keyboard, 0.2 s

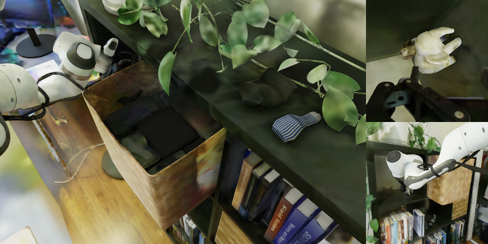R -126 687 806, 81 57 9, -58 82 2, 83. Camera 906, 0 75 66, 100 0 0

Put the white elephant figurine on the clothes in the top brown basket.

> d18 f3 w5 k5 q4 l1 x2
